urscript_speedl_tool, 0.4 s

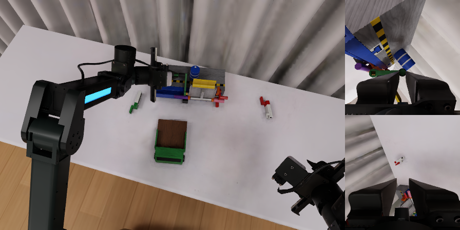R 333 561 101, 17 70 69, -47 67 -57, 19. L 9 655 423, 89 37 26, 4 -63 77, 9. Camera 763, 0 92 39, 100 0 0

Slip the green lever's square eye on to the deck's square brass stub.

speedl(in_tool([0.000, 0.000, 0.000, 0.00, 0.00, 0.00]), a=5) # right
rq_move(193) # right
speedl(in_tool([-0.005, 0.000, 0.008, 0.01, 0.00, 0.03]), a=5) # left
rq_move(255) # left
